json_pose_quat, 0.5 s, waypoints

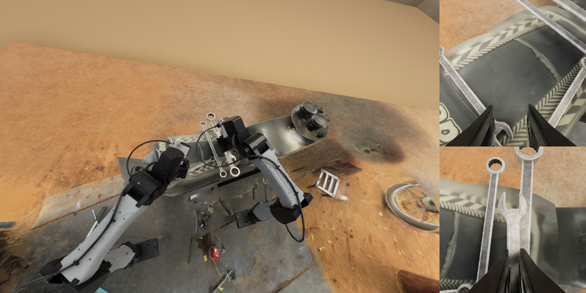R 360 -178 63, 58 12 -80, 20 -98 0, 13. L 308 15 47, 58 -38 -72, -56 -82 -2, 35. Camera 58 -3 643, 41 -23 -88, -26 -96 13
{"right": {"position": [0.360, -0.178, 0.063], "rotation": [0.030, -0.945, -0.097, -0.312], "gripper": 0.013}, "left": {"position": [0.308, 0.015, 0.047], "rotation": [0.100, 0.884, -0.278, 0.362], "gripper": 0.035}}

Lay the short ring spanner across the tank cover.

{"right": {"gripper": 0.000}, "left": {"position": [0.268, -0.016, 0.057], "rotation": [0.231, 0.738, -0.555, 0.305]}}
